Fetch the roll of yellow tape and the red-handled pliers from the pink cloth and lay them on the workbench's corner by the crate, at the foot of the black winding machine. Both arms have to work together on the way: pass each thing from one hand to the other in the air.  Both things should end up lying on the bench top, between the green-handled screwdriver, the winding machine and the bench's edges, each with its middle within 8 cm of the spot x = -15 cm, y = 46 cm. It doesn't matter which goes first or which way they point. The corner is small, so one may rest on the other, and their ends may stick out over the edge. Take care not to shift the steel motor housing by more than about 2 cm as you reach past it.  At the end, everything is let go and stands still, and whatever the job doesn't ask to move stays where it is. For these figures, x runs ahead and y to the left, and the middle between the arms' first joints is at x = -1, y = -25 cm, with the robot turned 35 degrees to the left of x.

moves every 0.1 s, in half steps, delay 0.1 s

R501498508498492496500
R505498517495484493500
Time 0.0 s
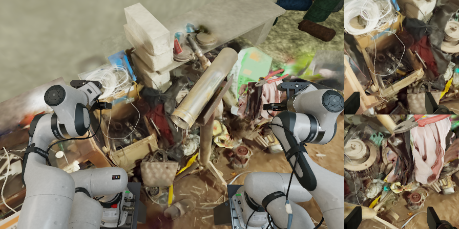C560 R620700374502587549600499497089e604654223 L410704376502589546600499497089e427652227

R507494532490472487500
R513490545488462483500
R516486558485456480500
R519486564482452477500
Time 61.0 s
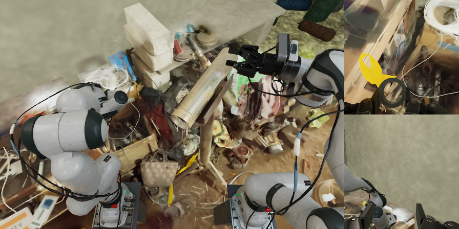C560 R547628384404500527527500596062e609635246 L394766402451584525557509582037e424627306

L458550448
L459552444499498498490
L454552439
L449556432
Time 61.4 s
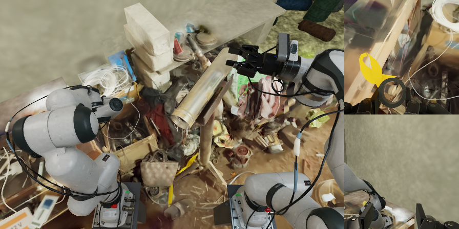C560 R547628384404500527527500596062e609635246 L386772396450583525557510581037e416628308

L461548439500498496490
L462550436501498493490
L463550433501498493490
L460554426502498490490
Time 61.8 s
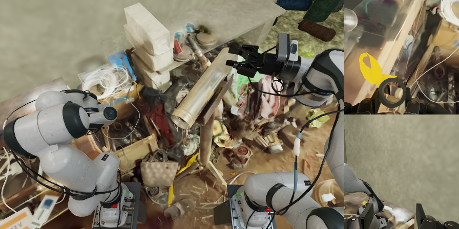C560 R547628384404500527527500596062e609635246 L378779389450582526558510581037e409629310

L471546436501498491490
L471548432502498488490
L470548430502498488490
L465552424503498488490
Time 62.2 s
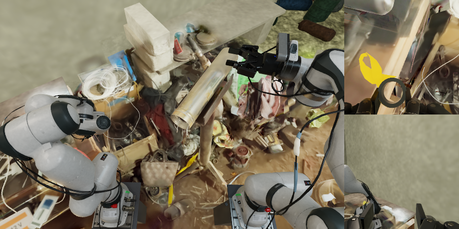C560 R547628384404500527527500596062e609635246 L370785382451582528559507581037e401631310

L480540439502496488490
L486540441502496488490
L489536448502498490490
L488532451502498490490
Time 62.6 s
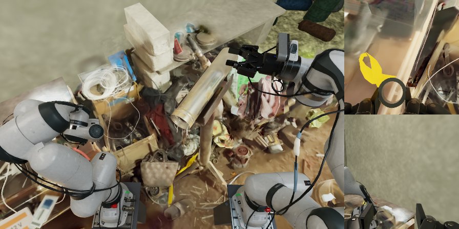C560 R547628384404500527527500596062e609635246 L364791374453583530559504581037e393633309

L493524459501498493490
L495522463499496494490
L496520469499498494490e465510480
L495518472e465512478
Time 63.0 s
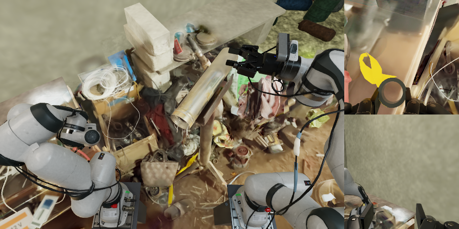C560 R547628384404500527527500596062e609635246 L362794370455584531559502581037e388635308

L496516476
L498516479
L500516485
L500514489501500497490
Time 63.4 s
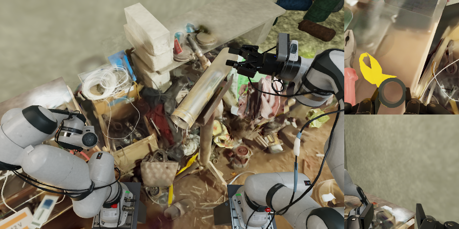C560 R547628384404500527527500596062e609635246 L359796367456585530558501581037e384636306

L498514490
L497514488e466514477
L500510489e473512479
L504508489
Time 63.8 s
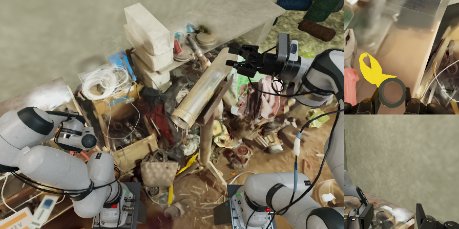C560 R547628384404500527527500596062e609635246 L358798367456584531558500581037e381638305

L508504492
L508504494
L508504494
L508504492
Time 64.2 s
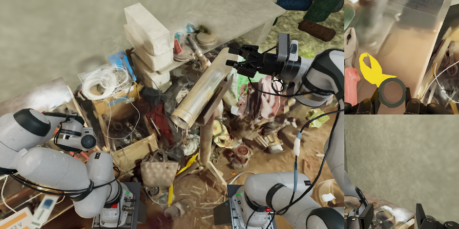C560 R547628384404500527527500596062e609635246 L358798366456584531557499582037e379639303

L508504492
L508504492
L508504492
L508504492
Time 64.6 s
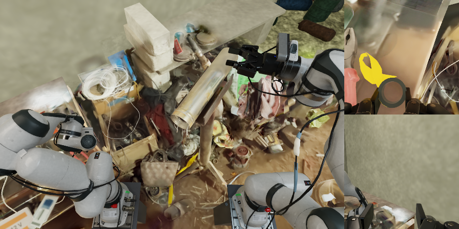C560 R547628384404500527527500596062e609635246 L358798366457584531558500581037e379639303

L508504492
L508504492499500498515
L508504492499500498515
L508504492499500498515
